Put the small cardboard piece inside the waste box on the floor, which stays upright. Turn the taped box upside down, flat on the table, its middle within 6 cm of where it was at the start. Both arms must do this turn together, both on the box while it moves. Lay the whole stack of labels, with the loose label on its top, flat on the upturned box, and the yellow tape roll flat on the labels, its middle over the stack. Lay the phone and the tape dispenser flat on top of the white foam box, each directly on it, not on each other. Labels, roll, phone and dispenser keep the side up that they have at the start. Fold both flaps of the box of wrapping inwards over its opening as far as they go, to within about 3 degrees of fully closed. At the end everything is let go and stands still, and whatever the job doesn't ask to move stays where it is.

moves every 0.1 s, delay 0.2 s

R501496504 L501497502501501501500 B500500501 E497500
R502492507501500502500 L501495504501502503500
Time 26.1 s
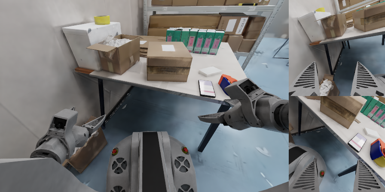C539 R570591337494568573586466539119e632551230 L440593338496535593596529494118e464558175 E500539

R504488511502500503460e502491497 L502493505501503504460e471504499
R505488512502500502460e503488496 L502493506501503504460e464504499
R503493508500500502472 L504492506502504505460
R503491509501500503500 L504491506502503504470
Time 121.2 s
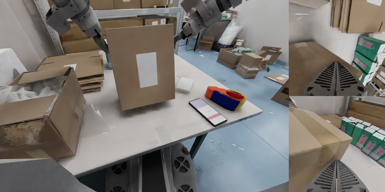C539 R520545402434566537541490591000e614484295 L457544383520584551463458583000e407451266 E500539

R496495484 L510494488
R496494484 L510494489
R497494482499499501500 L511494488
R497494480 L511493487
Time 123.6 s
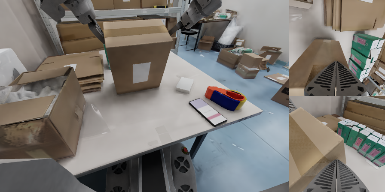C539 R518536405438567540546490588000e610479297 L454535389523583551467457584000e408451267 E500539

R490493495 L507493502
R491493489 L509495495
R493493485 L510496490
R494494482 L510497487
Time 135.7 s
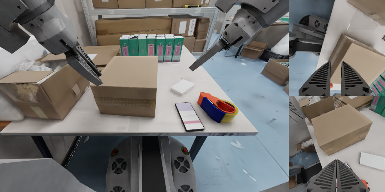C539 R541549345445582516548515586000e629487266 L464548327529591528466483593032e395462237 E500539

B493480520
B493480520
B493480520
B493480520
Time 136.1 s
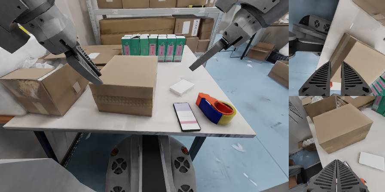C540 R543548345445582516548515587000e632486267 L466547328529591528466483593032e397461237 E500539

B494485514
B496489509
B497493504
hold
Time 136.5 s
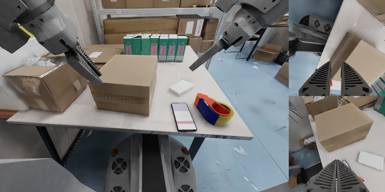C539 R544548341445582517548515586000e632486262 L467547324529591528467483593032e398461234 E500539

hold
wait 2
R500500502e500500501
R500498509502500501500e500500502
R501497519503500502500e499500504
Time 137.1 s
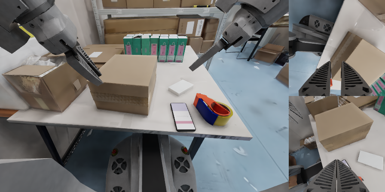C539 R541548343445582517549515586000e629486263 L464547326530591527467483593032e394461237 E500539

R502496529505500502500e499500506
R503496537507500502500e498500508
R504493544509500503500e498501509
R506492550510500503500e498502511
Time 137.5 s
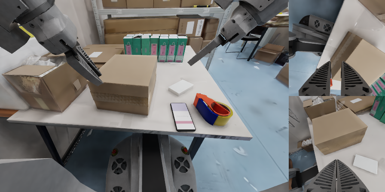C539 R541546352443579522549511587000e628485265 L464547326530591527467483593032e394461237 E500539

R510493555511500503500e497502513
R512494558512500502500e496503515
R515495559512499501500e496504516
R517496559513498500500e495505518
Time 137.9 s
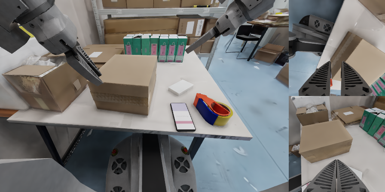C539 R544541372440572534549500587000e627486269 L464547326530591527467483593032e394461237 E500539

R519499557514497499500e496506518
R520501554515496498500e495507518
R520504549515495496500e495509519
R521509544514493494500e494511520
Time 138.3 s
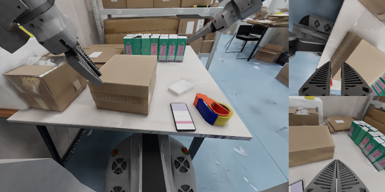C539 R551538396438564546546482587000e625488276 L464547326530591527467483593032e394461237 E500539

R518513538513492494500e494512521
R517518531513491493500e494514521
R514524523512489491500e494516520
R512528516511488490500e493517520
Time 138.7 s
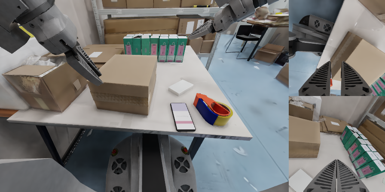C539 R558538412438558553538463585000e623491282 L464547326530591527467483593032e394461237 E500539

R509533510509487490500e493518520
R507537503508486489500e493519519
R506541496507485489500e493520517
R504543490505485489500e493520516
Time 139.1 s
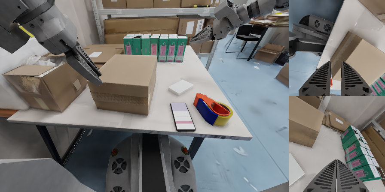C539 R564548420437558552516444581000e620498290 L464547326530591527467483593032e394461237 E500539

R504545485504485489500e493521515
R503545481503485490500e493521513
R503545478501485491500e493520512
R503542476500486492500e493519511
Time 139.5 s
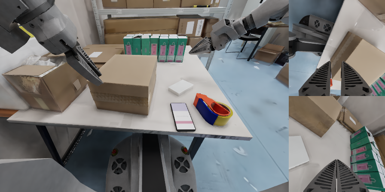C539 R566562417436563545491436577000e618505296 L464547326530591527467483593032e394461237 E500539

R503541475500487492500e495518509
R504537475499489493500e496516506
R503530478499490495500e496514506
R503525481499492496500e496512505
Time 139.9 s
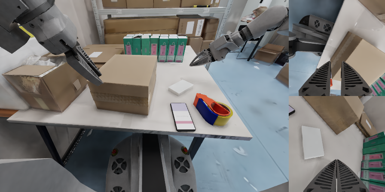C539 R568577408437569534470437572000e616512300 L464547326530591527467483593032e394461237 E500539

R502521485499494497500e497509503
R501513490499496498500e498505502
R501508495e499503502
R500505497
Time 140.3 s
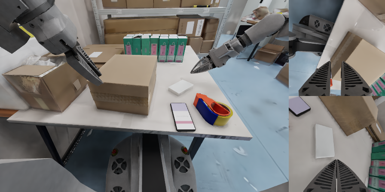C539 R569584402437573528460439569000e615515301 L464547326530591527467483593032e394461237 E500539

R501504497
R500504497
R500504497
R500504497
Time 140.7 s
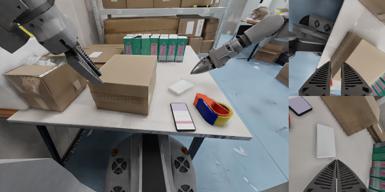C539 R569585402437573527459440569000e614516302 L464547326530591527467483593032e394461237 E500539

R500502498
R500502499
R501501499
hold
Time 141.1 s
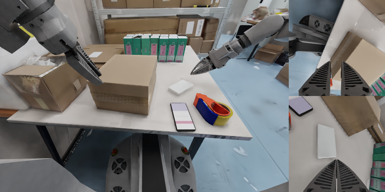C539 R569585402437573527459440569000e614516301 L464547326530591527467483593032e394461237 E500539

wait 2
L501500500e502498501
L503499499e503496501
L506498499499499499500e504495501
L510496499498499497500e506493501
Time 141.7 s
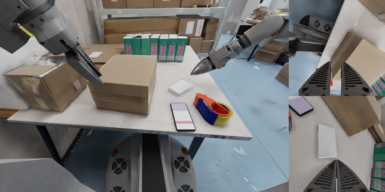C539 R569586401437573526459440569000e614516302 L464547326530592527467483593032e394460237 E500539

L512495499498499496500e508492501
L516494498498498496500e509490500
L519491499498498495500e511489500
L522489500498497494500e513487501
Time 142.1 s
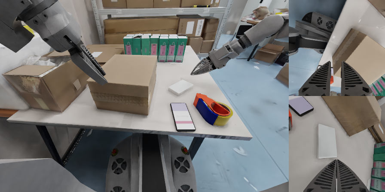C539 R569586401437573526459440569000e614516301 L469545325533591525466487593032e397458236 E500539

L526487501497496493500e515486501
L529485503497496493500e517485502
L532482505498495492500e518485502
L534480506498494491500e520485500
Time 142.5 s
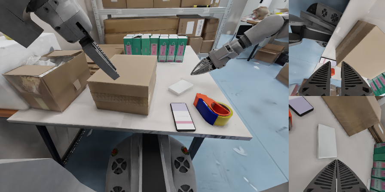C539 R569586401437573526459440569000e614516301 L479540324541588523461494592032e402453236 E500539

L537477509498494490500e522484501
L539474512499493490500e524484502
L541472515499492490500e525485502
L542470518499491489500e527485503
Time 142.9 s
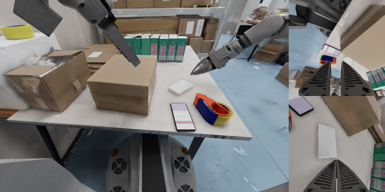C539 R569586401437573526459440569000e614516301 L494531326552582524453504588032e410447236 E500539

L543468522499490489500e529486504
L543467524499489489500e530487504
L543466527499489489500e531488504
L542466529499488488500e532489504
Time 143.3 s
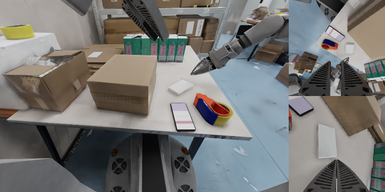C539 R569586401437573526459440569000e614516301 L512518332561573530443514581032e420441237 E500539

L541466531499487488500e532490504
L539467532499487489500e533492505
L538468533499487489500e534493506
L535470534498486489500e534495506
